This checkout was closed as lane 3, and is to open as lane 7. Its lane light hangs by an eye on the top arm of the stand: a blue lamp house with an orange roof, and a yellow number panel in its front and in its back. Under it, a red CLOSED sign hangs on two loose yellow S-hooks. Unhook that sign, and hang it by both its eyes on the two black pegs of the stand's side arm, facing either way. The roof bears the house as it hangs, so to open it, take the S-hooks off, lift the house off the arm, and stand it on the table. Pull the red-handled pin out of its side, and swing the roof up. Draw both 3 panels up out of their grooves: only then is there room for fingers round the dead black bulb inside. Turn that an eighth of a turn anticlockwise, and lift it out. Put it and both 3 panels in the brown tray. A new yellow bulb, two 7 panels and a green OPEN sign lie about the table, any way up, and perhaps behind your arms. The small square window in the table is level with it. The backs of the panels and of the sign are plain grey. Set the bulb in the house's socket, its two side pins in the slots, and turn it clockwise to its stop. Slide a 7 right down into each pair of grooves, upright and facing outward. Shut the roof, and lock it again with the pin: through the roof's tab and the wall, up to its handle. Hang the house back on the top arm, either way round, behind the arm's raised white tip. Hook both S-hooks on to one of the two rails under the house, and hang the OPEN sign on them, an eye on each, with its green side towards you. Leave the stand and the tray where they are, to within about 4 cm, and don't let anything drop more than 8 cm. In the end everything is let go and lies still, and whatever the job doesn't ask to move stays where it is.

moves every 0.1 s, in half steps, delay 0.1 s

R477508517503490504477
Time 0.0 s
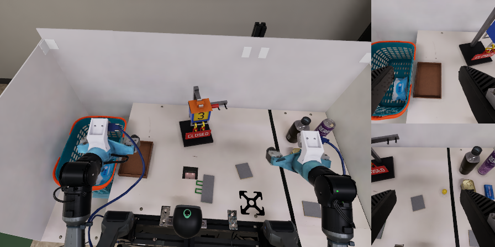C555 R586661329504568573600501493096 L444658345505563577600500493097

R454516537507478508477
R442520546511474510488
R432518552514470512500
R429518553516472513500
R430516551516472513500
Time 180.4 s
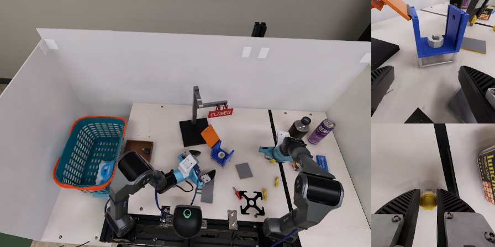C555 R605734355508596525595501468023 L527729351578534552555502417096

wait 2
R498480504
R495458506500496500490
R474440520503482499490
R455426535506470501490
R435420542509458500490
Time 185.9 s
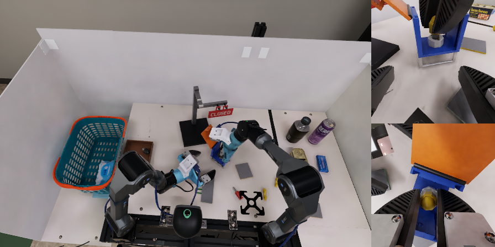C555 R543721360475596510539500592024 L527729351578534552555502417096

R498514499
R498510499
R496504498
R496502498
hold
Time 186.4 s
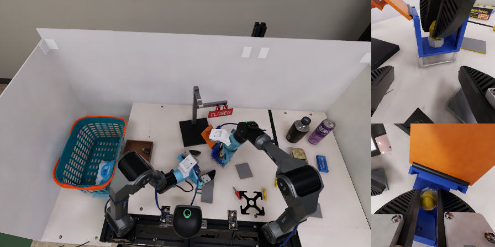C555 R543723360476596510538500592024 L527729351578534552555502417096

hold
hold
hold
R500506500501498503490
R502512501503494504490
R502510501503512504490
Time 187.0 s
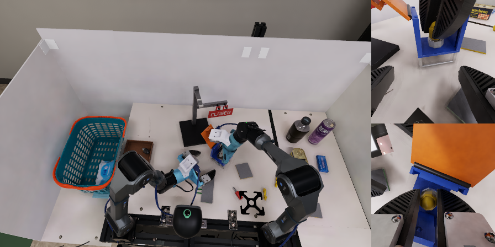C555 R542723360474596510537500593024 L527729351578534552555502417096

R502510501501532503490
R504510502499546502490
R505510503498552499490
R506510501498552499490
R506510501498552499490
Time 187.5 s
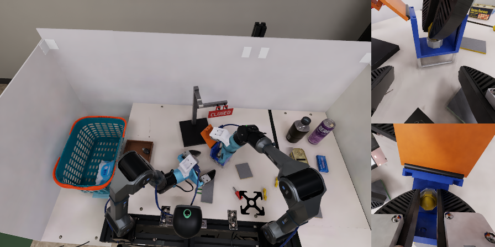C555 R542723360475595517557501582024 L527729351578534552555502417096

R506510501498552499490
R508510502498550499490
R507510499498550499490
R507510499498552499490
R507510499498552499490
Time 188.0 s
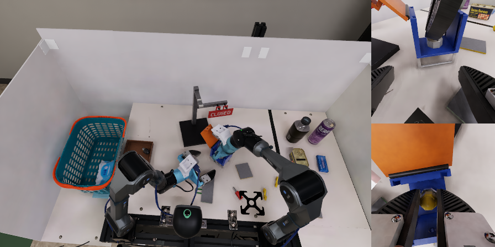C555 R542723360482595524583502556024 L527729351578534552555502417096

R507510499498552499490
R507510499498534499490
R505510498498518499490
R505510498499506497490
R505510498
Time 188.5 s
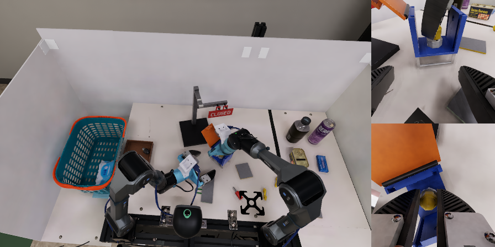C555 R543723360488595528594502534024 L527729351578534552555502417096

R505510498
R505510498
R504510497
R504510497
R504510497
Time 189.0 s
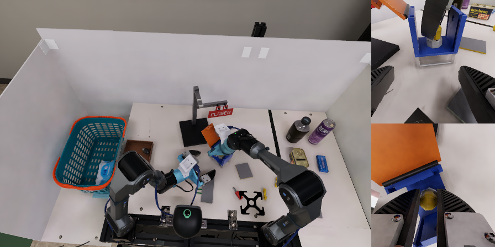C555 R543723360489595528594502533024 L527729351578534552555502417096

R504510497
R504508497
R504508497
R504510497
R504506497498510499490
R503504499498520499490
R503504499498528499490
R503504499496532500490
